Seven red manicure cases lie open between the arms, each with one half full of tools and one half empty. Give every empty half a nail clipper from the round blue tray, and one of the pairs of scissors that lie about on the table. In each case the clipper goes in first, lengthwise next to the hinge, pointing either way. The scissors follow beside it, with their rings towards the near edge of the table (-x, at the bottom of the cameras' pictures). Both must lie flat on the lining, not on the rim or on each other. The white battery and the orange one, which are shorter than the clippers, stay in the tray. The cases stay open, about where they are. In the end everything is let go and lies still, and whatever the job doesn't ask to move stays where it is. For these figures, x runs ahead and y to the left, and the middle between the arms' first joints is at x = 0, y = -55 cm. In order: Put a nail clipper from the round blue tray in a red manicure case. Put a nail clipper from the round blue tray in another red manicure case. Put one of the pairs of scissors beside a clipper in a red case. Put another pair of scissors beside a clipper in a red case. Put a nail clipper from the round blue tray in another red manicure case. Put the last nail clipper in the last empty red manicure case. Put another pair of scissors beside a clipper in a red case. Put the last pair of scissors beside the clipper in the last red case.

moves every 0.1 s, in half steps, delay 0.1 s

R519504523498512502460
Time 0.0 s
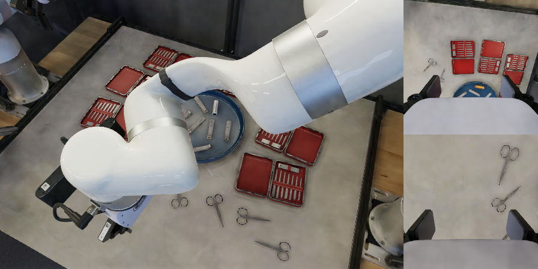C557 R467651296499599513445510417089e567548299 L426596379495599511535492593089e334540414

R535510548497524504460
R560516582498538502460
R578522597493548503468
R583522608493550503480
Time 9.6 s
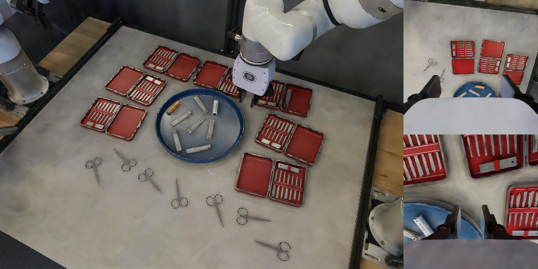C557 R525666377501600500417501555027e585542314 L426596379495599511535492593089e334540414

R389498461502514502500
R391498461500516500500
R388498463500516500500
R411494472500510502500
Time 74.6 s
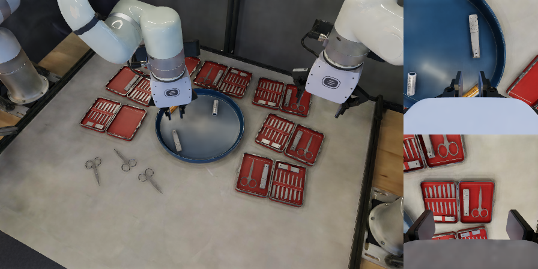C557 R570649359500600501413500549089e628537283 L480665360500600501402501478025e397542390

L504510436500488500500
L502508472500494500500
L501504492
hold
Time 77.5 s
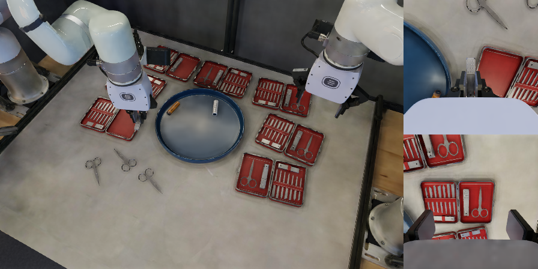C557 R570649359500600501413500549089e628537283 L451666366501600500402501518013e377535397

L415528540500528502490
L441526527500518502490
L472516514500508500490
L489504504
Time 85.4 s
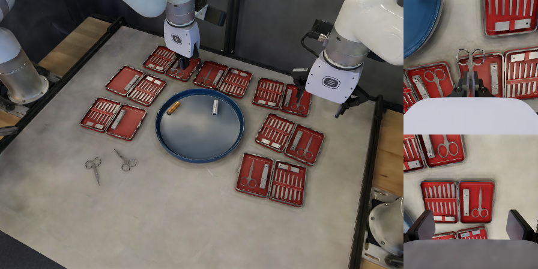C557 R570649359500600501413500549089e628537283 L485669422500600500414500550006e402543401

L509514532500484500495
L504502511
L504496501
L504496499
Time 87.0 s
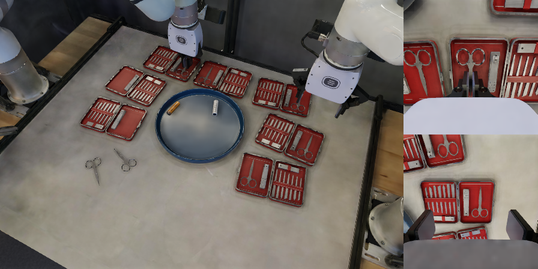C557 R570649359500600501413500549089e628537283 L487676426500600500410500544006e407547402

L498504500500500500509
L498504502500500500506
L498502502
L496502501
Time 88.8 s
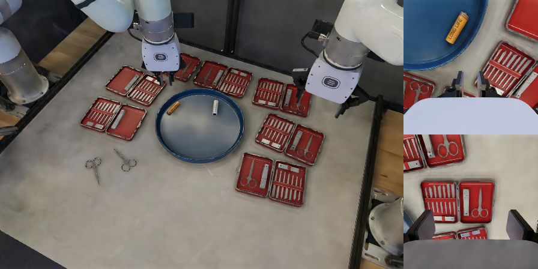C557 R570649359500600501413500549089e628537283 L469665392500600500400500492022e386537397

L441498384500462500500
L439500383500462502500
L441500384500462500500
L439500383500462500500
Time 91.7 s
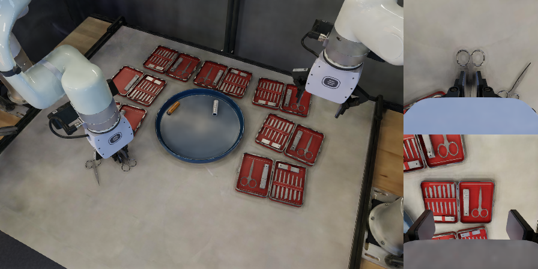C557 R570649359500600501413500549089e628537283 L443677341500600500428500431015e385538384

L500502500500500500485
L500500500500500500493
L500500500500500500495
L500500500500500500495
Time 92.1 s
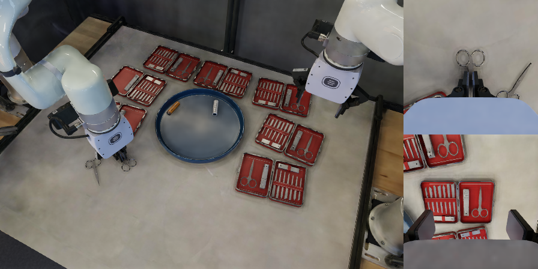C557 R570649359500600501413500549089e628537283 L443677341500600500428500431006e384538385

L500500500500500500495
L500478500
L500458500
L502450525498514498495
L500452551498526498495
L495462584498536498495
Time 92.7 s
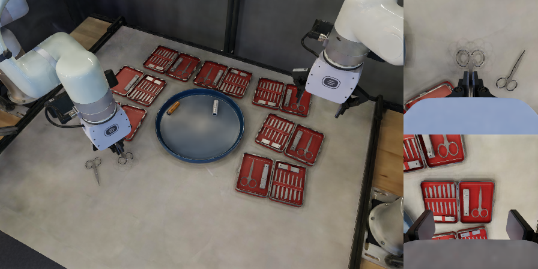C557 R570649359500600501413500549089e628537283 L442669347499600501420500439006e378535392

L492468604498548498495
L486484615500546500495
L489494614500546500495
L486500615500548500495
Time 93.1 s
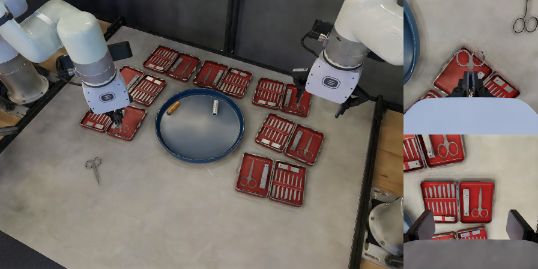C557 R570649359500600501413500549089e628537283 L440665370500600501403500477006e368533403

L486500615498548500495
L487500613498546502495
L489498614500544500495
L489512614500546500495
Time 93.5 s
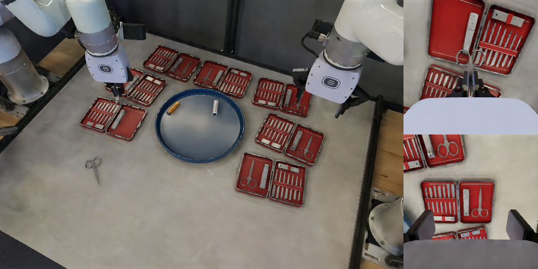C557 R570649359500600501413500549089e628537283 L438665394500600501402500519006e361533410

L487526613498546500495
L486530589500532502495
L488530563500518502495
L495516532500510500495
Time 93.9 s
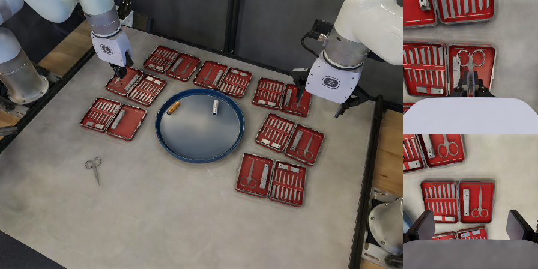C557 R570649359500600501413500549089e628537283 L436670412501600500412501547006e360534412

L495506509
hold
hold
L500512500
L502524500
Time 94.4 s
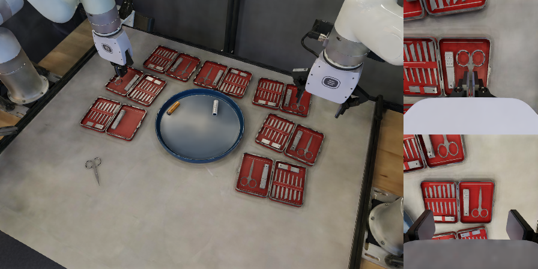C557 R570649359500600501413500549089e628537283 L436672413501600500411501546006e364534411

L496524501
L496518501
L498510502
L498506502
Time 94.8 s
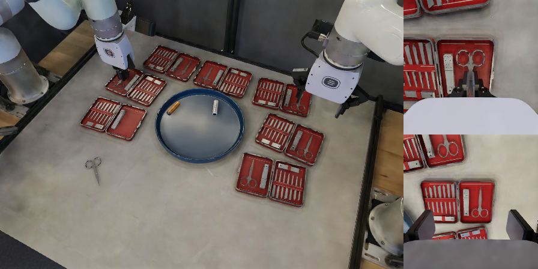C557 R570649359500600501413500549089e628537283 L436676413500600500411500546006e369533409

L500504500500500500514
L500502500500500502509
L500500500500500502506
hold
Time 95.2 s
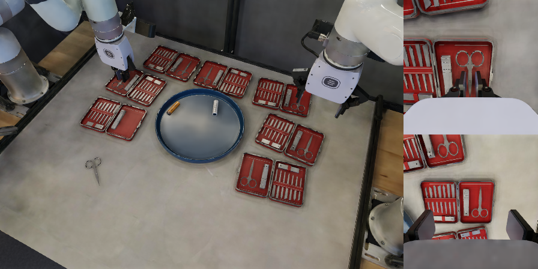C557 R570649359500600501413500549089e628537283 L436676413500600500411500546014e369533409

hold
hold
L500480500
L500458500
L506450473499520496508
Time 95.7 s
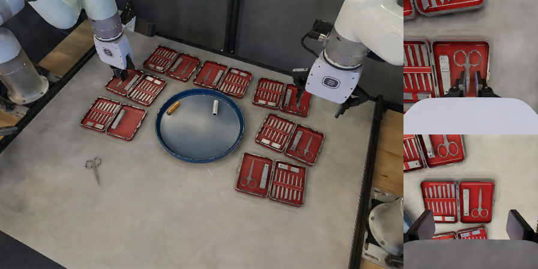C557 R570649359500600501413500549089e628537283 L435672414498600501411498546014e365534411

L504452446499540496508
L497466413498562498506
L497478390498580498500
L490492383500584500500
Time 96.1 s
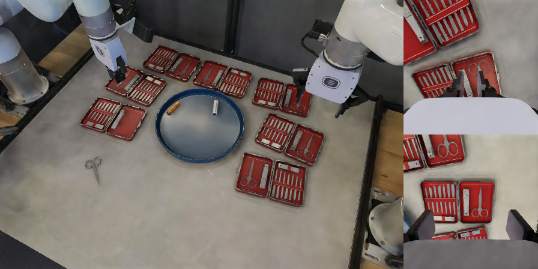C557 R570649359500600501413500549089e628537283 L434665397500600500441500580022e357534415

L490498383500584500500
L491500385500584500500
L491500385500582500500
L491500385502582500500
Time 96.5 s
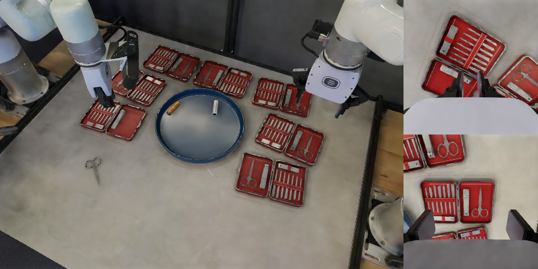C557 R570649359500600501413500549089e628537283 L432665373500600499501501600022e363534413

L491500385502584500500
L491500385500584500500
L491500385500582500500
L491500385502582498500
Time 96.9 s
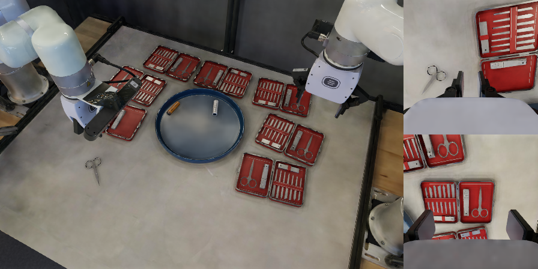C557 R570649359500600501413500549089e628537283 L430665349499600499561501579022e370534402

L491502385500582498500
L493500412500560500500
L495498439502540500500
L499498467500520500500
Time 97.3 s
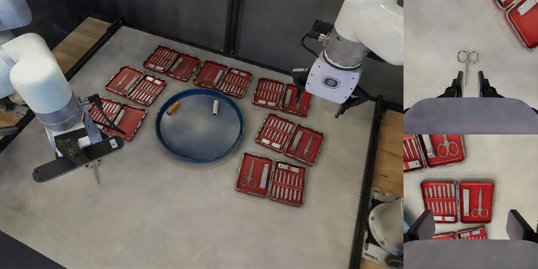C557 R570649359500600501413500549089e628537283 L429665330500600500591500541022e374534391

L500500490
hold
hold
L498520500
L498540500
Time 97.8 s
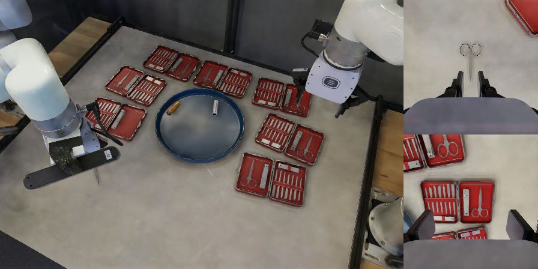C557 R570649359500600501413500549089e628537283 L429666328500600499592500540022e375535388

L495550505
L497550504
L497538504
L497526504
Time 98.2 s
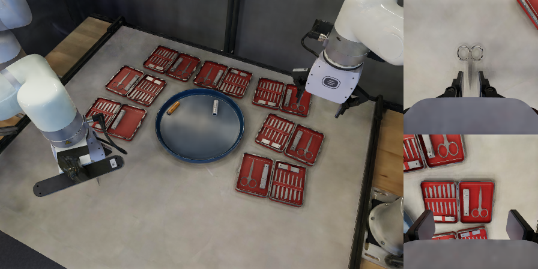C557 R570649359500600501413500549089e628537283 L429675329500600500592500540022e377537381

L498514502
L498508502
L498504500500500500493
L500504500500500500493
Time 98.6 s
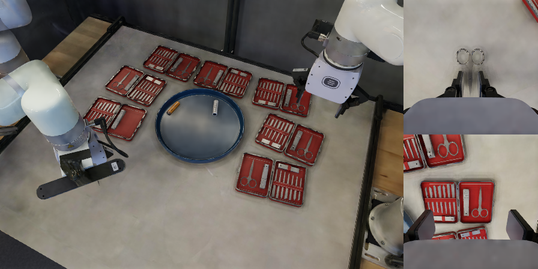C557 R570649359500600501413500549089e628537283 L429677329500600500592500540020e378538379

L500502500500500500495
L498502500
hold
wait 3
L500500500500500500485
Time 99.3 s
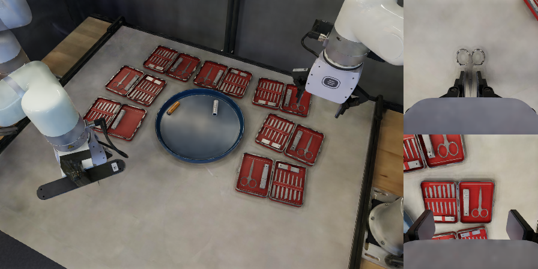C557 R570649359500600501413500549089e628537283 L429677329500600500592500540015e378538379

L500500500500500500485
L500500500500500500493
L500500500500500500495
L500500500500500500495
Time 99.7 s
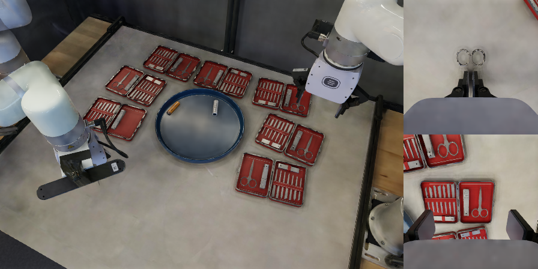C557 R570649359500600501413500549089e628537283 L429677329500600500592500540006e378538380

L500500500500500500495
L500480500
L500458500
L511450510498478500495
L517452523498458500495
L522462542500436498495
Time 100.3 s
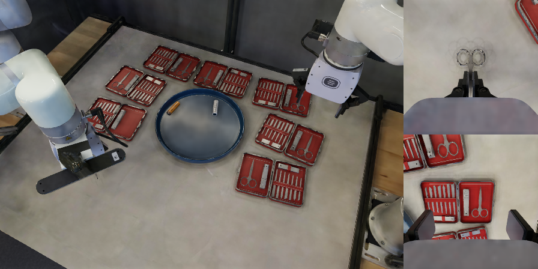C557 R570649359500600501413500549089e628537283 L430669332499600501584500554006e376536387

L525468550498418498495
L526484557498416500495
L526494557498414500495
L523500560500414500495
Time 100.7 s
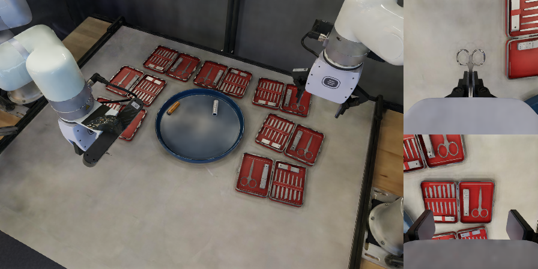C557 R570649359500600501413500549089e628537283 L435665343500600500531500595006e374534395

L523498558500416500495
L524498556500416500495
L524498556500416500495
L523500558500416500495
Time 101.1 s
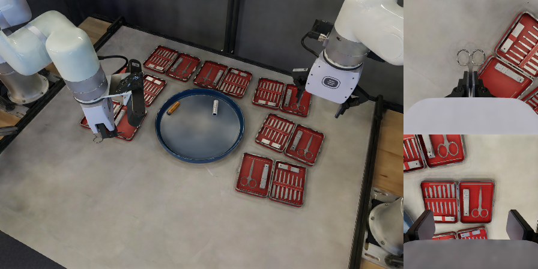C557 R570649359500600501413500549089e628537283 L440665355500600500465500594006e373534399

L525500559498416500495
L525514559498414500495
L523526558500414500495
L515532549502436502495
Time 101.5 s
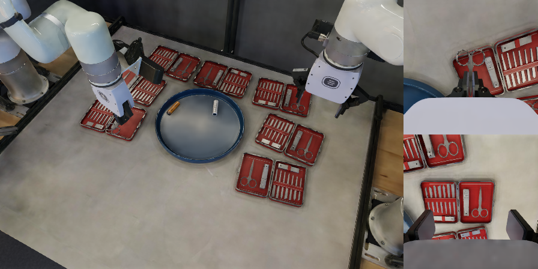C557 R570649359500600501413500549089e628537283 L445668367501600499414501551006e374534400

L511528534502458502495
L504516517502480500495
L501504506
hold
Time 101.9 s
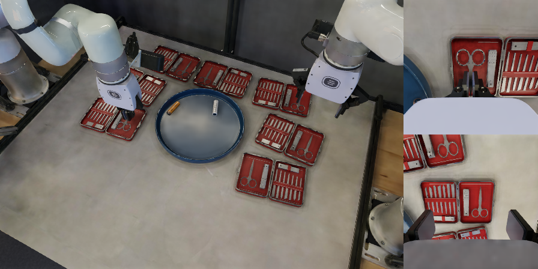C557 R570649359500600501413500549089e628537283 L446671371500600500406500534006e377534397

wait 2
L502512500
L502524500
L498524502
L496518501
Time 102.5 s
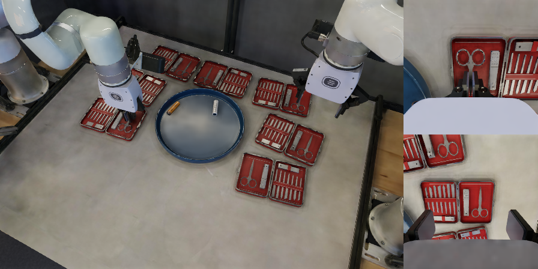C557 R570649359500600501413500549089e628537283 L447674371500600500406500534006e379535394

L498512500
L498508500
L500504500500500500514
L500502500500500500509
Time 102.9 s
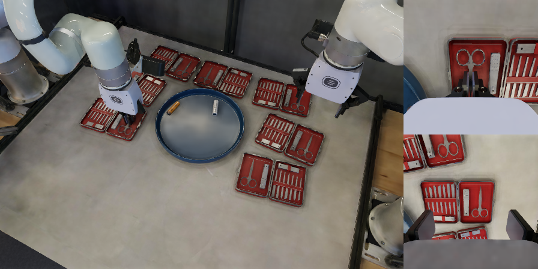C557 R570649359500600501413500549089e628537283 L447676371500600500406500534007e380535393

L500500500500500500506
hold
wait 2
L500480500
L500458500
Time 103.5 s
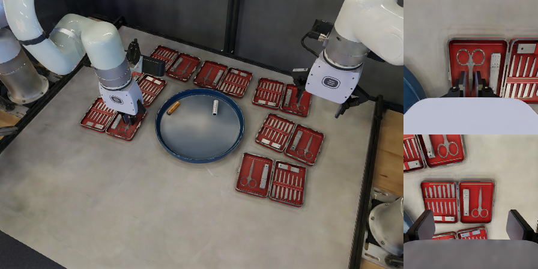C557 R570649359500600501413500549089e628537283 L446675371499600501406499534014e378535395

L490450502
L476452509
L455456515498500500540
L445456518498500500540
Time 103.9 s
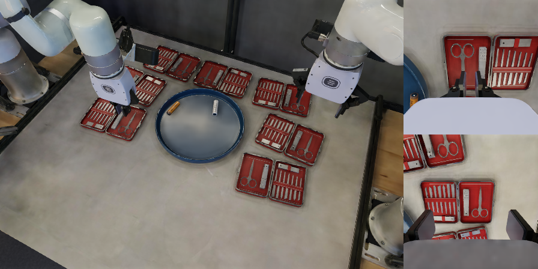C557 R570649359500600501413500549089e628537283 L441665374500600501406499534026e367534408

L440438519496500499540
L441418517496500497540
L460428510497500495532
L475448504497500495519
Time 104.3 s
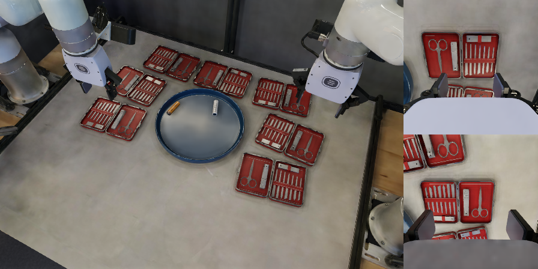C557 R570649359500600501413500549089e628537283 L429652378499600500406499534083e349538424

L488476502498500498506
L500492498
hold
hold
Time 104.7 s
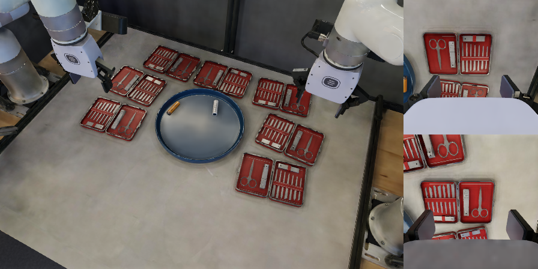C557 R570649359500600501413500549089e628537283 L427649378500600500406500534089e343541428

hold
hold
hold
hold
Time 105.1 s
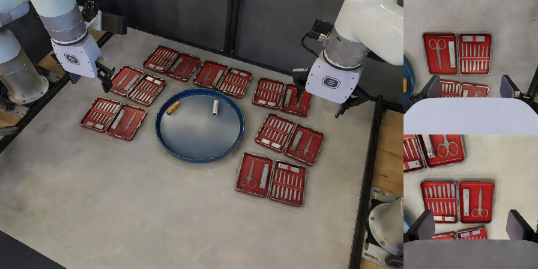C557 R570649359500600501413500549089e628537283 L427649378500600500406500534089e343541428

hold
hold
hold
hold
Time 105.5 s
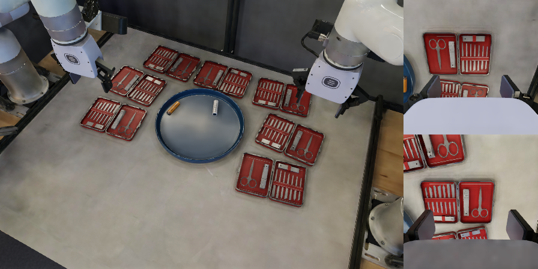C557 R570649359500600501413500549089e628537283 L427649378500600500406500534089e343541428

hold
hold
hold
hold
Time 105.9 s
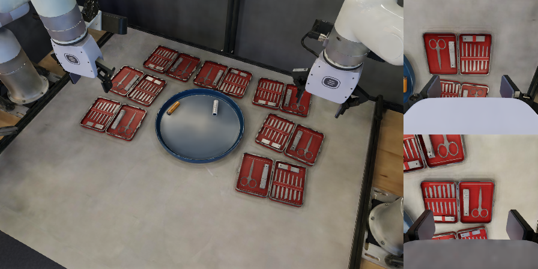C557 R570649359500600501413500549089e628537283 L427649378500600500406500534089e343541428

done
